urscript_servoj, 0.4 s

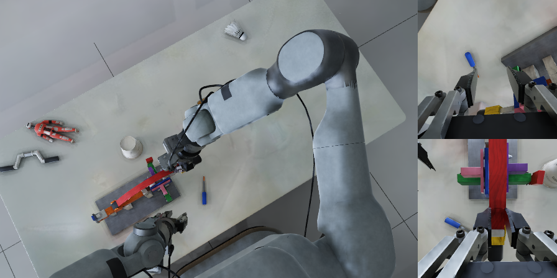R joints 40 69 -114 100 75 -16 -13, 379 -5 162, -1 34 -94, 100 3 0, 19. L joints 5 -40 82 -124 82 -21 45, 255 48 121, 22 -35 -91, 58 80 -16, 39. Camera 143 0 1365, 21 -12 -97, -48 -88 0
servoj([0.6899, 1.1958, -1.9938, 1.7526, 1.3130, -0.2791, -0.2259]) # right
rq_move(206) # right
servoj([0.0896, -0.6980, 1.4234, -2.1641, 1.4376, -0.3610, 0.7927]) # left
rq_move(156) # left

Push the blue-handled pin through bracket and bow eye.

servoj([0.6765, 1.1635, -1.9982, 1.7472, 1.2873, -0.2197, -0.2382]) # right
rq_move(255) # right
servoj([0.1774, -1.0216, 1.3658, -2.0768, 1.2276, -0.2970, 1.1853]) # left
rq_move(158) # left
